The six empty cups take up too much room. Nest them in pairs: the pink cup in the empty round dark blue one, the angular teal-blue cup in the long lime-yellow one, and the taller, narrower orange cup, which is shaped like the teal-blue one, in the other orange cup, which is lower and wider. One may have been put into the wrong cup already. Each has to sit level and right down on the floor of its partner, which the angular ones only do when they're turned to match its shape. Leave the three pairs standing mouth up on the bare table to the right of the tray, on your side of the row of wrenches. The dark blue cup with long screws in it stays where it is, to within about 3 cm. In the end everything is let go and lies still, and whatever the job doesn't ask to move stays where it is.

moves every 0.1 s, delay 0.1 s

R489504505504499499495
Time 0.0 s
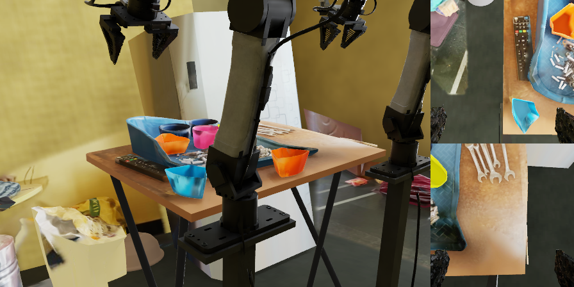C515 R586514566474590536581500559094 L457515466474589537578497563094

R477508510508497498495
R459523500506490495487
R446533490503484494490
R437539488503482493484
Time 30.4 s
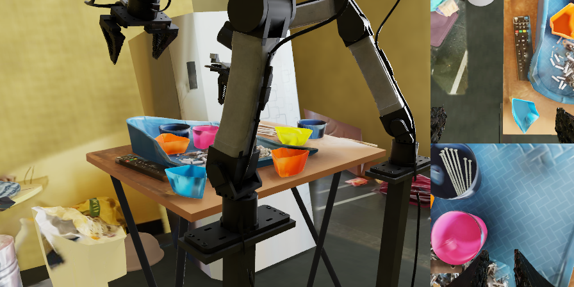C515 R499555564458589518558511580025 L457515466474589537578497563094

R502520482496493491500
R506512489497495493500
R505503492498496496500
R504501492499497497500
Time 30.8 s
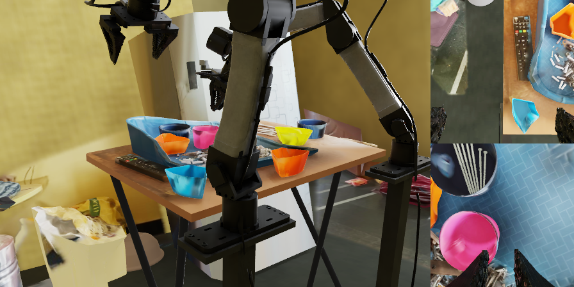C515 R498560561462591514556511582025 L457515466474589537578497563094

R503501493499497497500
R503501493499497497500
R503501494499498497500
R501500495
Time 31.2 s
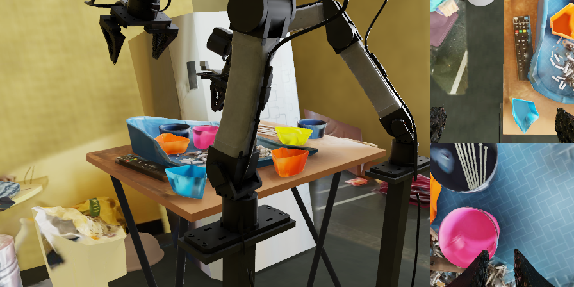C515 R499560560463592513555510583025 L457515466474589537578497563094

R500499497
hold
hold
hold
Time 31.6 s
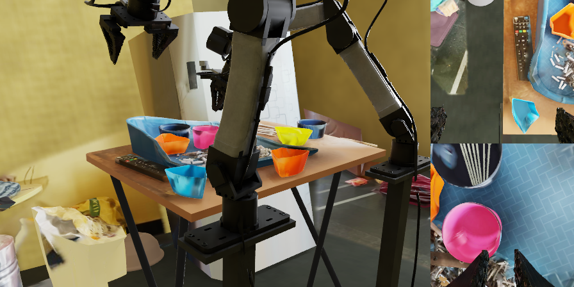C515 R499560559464592512554510584025 L457515466474589537578497563094

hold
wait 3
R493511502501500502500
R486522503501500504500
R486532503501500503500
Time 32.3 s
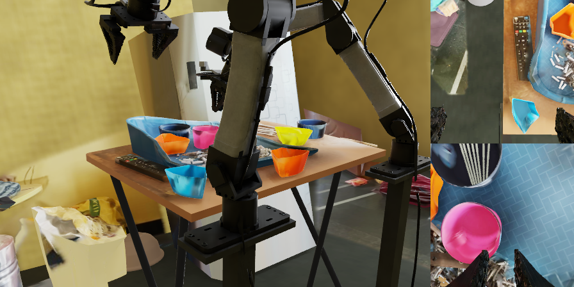C515 R498561559463592513554510584025 L457515466474589537578497563094

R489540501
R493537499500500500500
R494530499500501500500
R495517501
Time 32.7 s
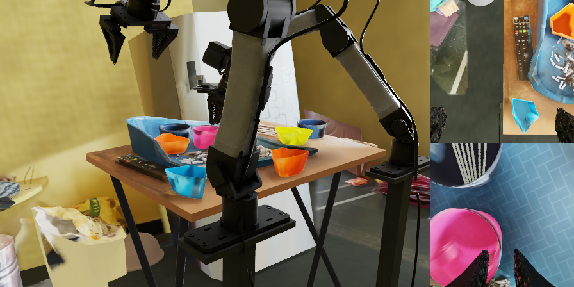C515 R497572559465593512553510584025 L457515466474589537578497563094

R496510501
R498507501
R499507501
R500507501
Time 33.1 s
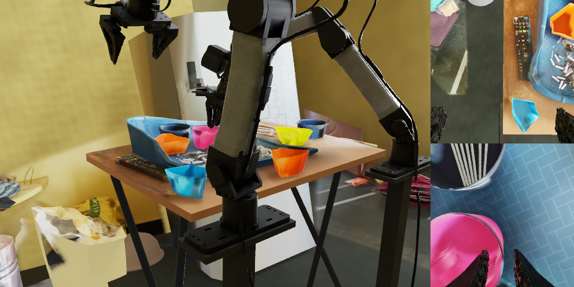C515 R496573559464593512553510584025 L457515466474589537578497563094

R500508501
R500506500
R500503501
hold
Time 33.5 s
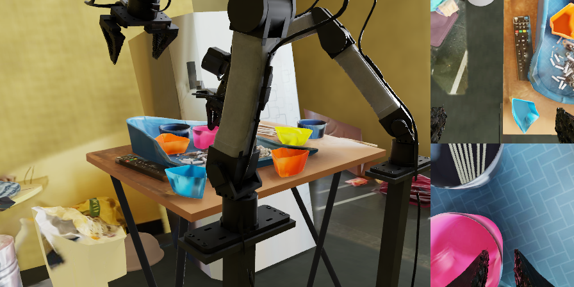C515 R496574559464593512553510584025 L457515466474589537578497563094

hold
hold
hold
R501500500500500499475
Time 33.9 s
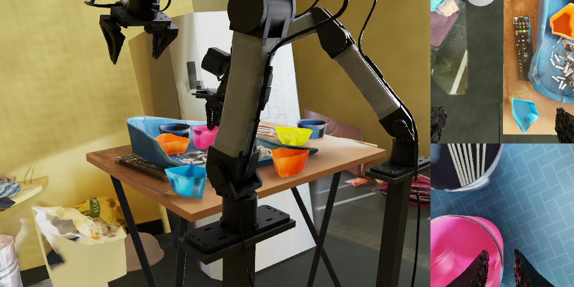C515 R496575559463592512554510584025 L457515466474589537578497563094

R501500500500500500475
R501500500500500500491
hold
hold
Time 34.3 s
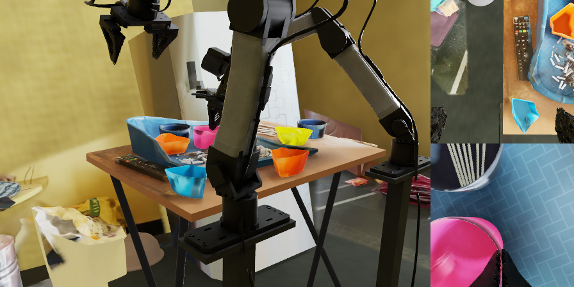C515 R495575559463592512554510584004 L457515466474589537578497563094

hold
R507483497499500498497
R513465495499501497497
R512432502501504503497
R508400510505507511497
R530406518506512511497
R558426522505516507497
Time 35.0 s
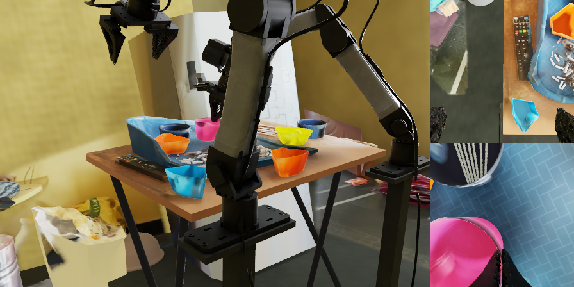C515 R497565559464592512556511582004 L457515466474589537578497563094

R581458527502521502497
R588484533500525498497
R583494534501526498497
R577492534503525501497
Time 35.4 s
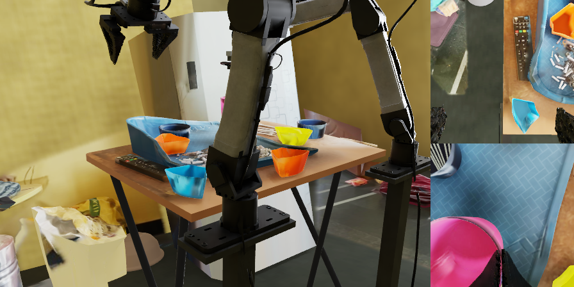C515 R521554565467592519571511569004 L457515466474589537578497563094

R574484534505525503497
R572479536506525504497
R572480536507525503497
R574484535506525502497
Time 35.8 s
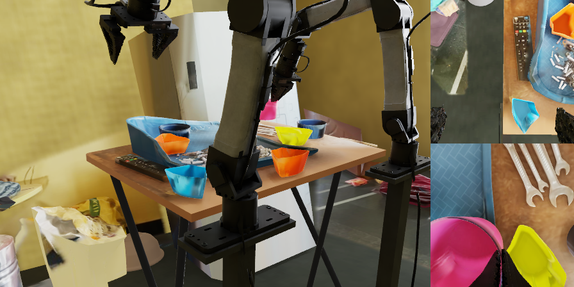C515 R547556573476594525587510548004 L457515466474589537578497563094

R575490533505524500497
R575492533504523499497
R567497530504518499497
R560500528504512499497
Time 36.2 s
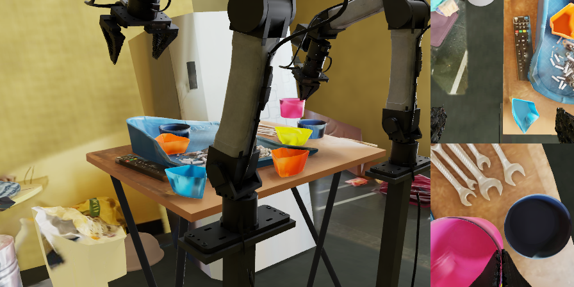C515 R574559584486594530598508520004 L457515466474589537578497563094

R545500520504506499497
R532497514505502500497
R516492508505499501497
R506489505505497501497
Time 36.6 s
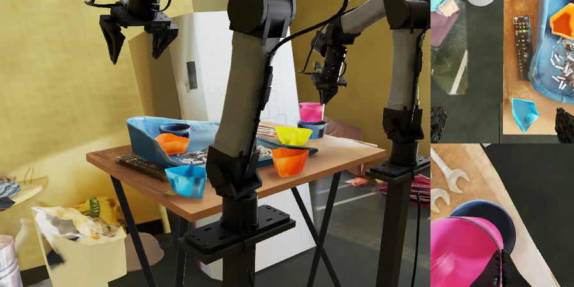C515 R588563588492595530599505509004 L457515466474589537578497563094

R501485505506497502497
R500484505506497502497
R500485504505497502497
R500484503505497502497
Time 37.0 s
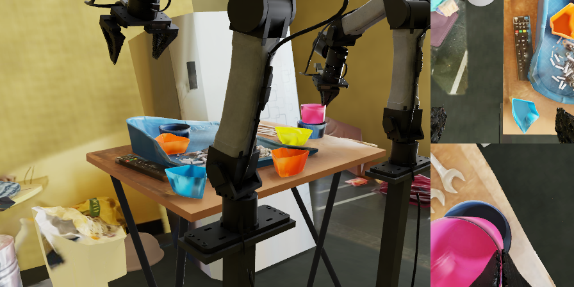C515 R588563588492595530599505510004 L457515466474589537578497563094

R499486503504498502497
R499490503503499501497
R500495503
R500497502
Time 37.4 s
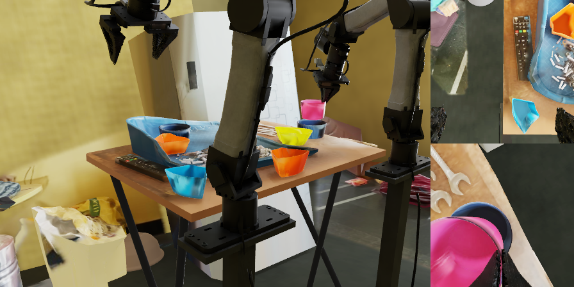C515 R588560588490594533599506513004 L457515466474589537578497563094

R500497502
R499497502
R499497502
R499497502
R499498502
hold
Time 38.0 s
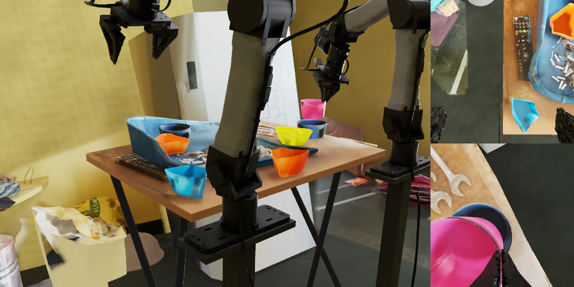C515 R588560589490594534599506513004 L457515466474589537578497563094

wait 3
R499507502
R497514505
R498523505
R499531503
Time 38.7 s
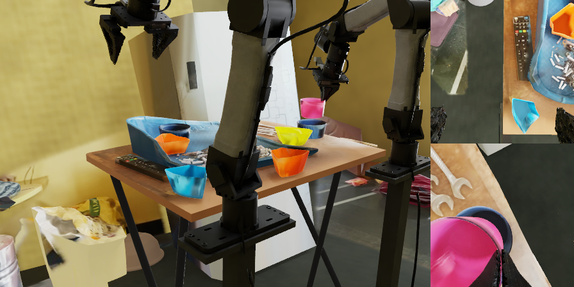C515 R587559590489593536599506513004 L457515466474589537578497563094

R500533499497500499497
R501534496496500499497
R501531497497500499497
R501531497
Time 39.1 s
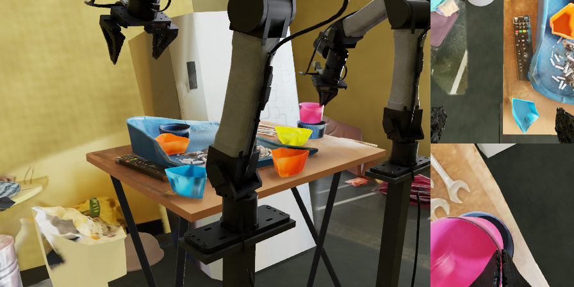C515 R587564591489592537599507513004 L457515466474589537578497563094

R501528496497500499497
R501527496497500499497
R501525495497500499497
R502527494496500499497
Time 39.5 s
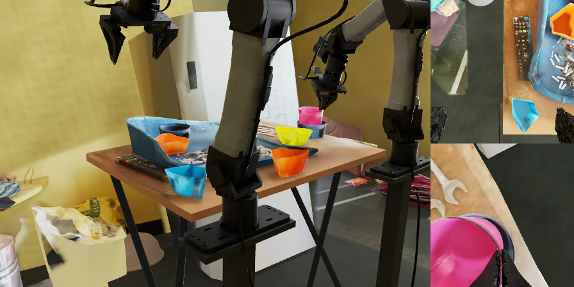C515 R587567592489592537599507513004 L457515466474589537578497563094

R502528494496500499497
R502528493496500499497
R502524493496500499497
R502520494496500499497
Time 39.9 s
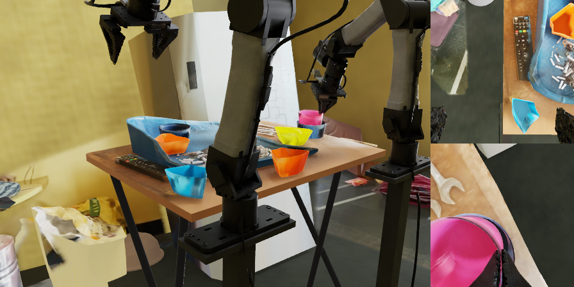C515 R587570592489592538599507513004 L457515466474589537578497563094

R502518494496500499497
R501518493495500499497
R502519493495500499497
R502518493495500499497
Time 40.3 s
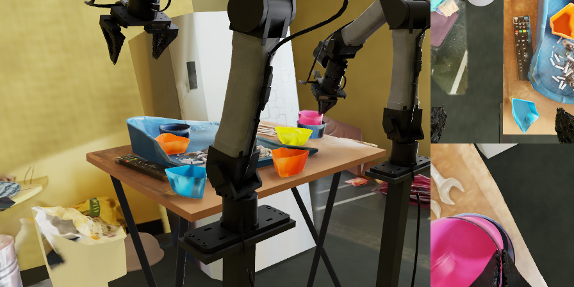C515 R587571592489592538599507513004 L457515466474589537578497563094

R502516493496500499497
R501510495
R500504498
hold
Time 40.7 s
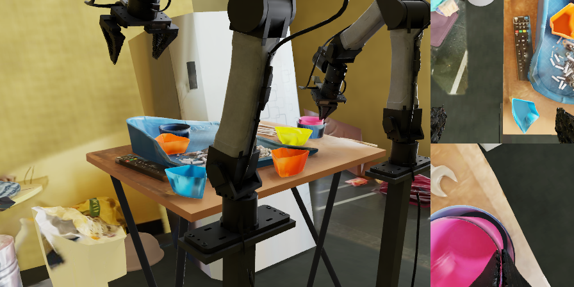C515 R587575590489593534599507513004 L457515466474589537578497563094

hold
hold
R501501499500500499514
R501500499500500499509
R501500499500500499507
